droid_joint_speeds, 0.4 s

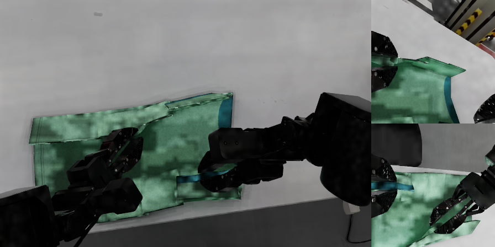R joints -32 -54 62 -123 -18 44 39, 318 -65 123, 1 57 -82, 100 -3 -1, 12. L joints -53 49 -108 -103 23 11 25, 421 63 68, 64 -56 -53, -75 -32 -57, 15. Camera 139 8 1161, 26 -4 -96, -17 -99 0

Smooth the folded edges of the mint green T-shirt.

[-0.22, 0.12, -0.11, 0.16, 0.00, 0.08, 0.28, 1.00, -0.02, 0.01, 0.01, -0.03, 0.01, 0.02, -0.01, 0.67]
